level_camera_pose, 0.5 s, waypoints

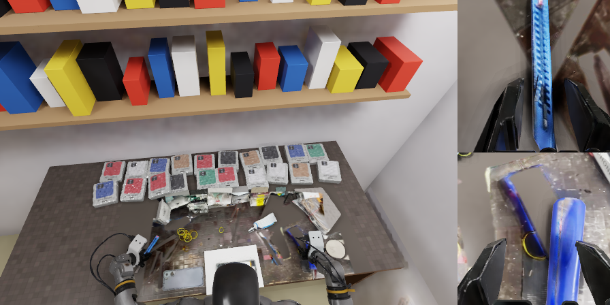R 318 1013 334, -4 81 59, 100 2 4, 59. L -356 1064 331, 26 82 51, 90 -1 -44, 32. Camera 1079, 0 77 64, 100 0 0
R579753333496581559600502504059 L411766333526582551590499456032

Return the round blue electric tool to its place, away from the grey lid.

R587752333502580560600501495060 L411766333526582551590499456033
